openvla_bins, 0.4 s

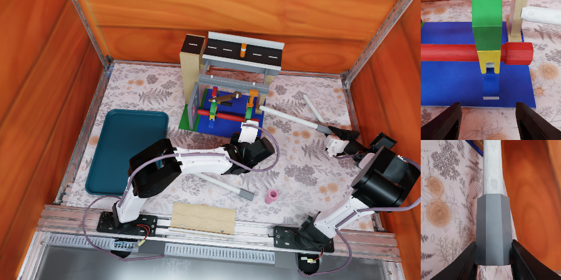R 459 -34 984, -47 -59 65, 23 -80 -56, 28. L 129 -17 950, 14 -50 85, 98 18 -6, 49. Camera 940, 2 -47 -88

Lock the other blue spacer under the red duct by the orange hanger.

126 124 135 142 133 115 0 128 128 128 128 128 128 139
